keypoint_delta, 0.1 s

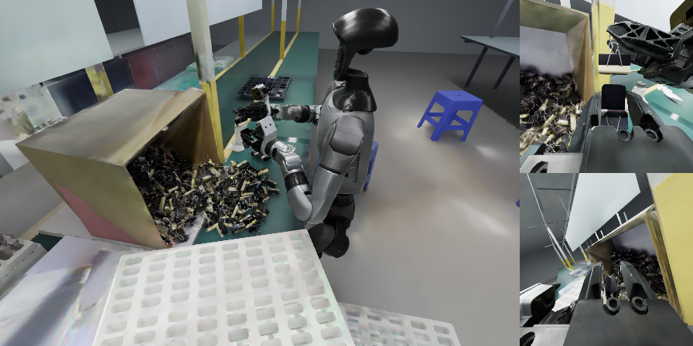R -70 313 738, -78 -27 -56, -62 39 68, 26. L -43 383 712, -68 -3 74, 74 -4 68, 33. Camera 586, 0 61 79, 100 0 0

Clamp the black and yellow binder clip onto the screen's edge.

R502503499496501505502497500 L500500500475501478524499523
